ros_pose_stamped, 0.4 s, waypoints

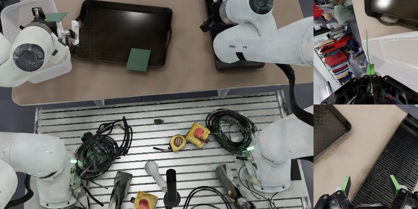R 479 -227 120, 49 18 -85, 58 -80 17, 84. L 437 366 220, 75 19 -63, -65 1 -76, 2. Camera -174 13 1043, 33 -1 -94, -7 -100 -2
right_pose: {position: {x: 0.4791, y: -0.2267, z: 0.1196}, orientation: {x: -0.908, y: -0.320, z: -0.271, w: 0.003}}
right_gripper: {position: 0.0838}
left_pose: {position: {x: 0.4373, y: 0.3658, z: 0.2200}, orientation: {x: -0.663, y: 0.614, z: -0.234, w: 0.359}}
left_gripper: {position: 0.0022}

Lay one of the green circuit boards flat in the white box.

left_pose: {position: {x: 0.4754, y: 0.4581, z: 0.2136}, orientation: {x: -0.692, y: 0.584, z: -0.214, w: 0.367}}
left_gripper: {position: 0.0005}
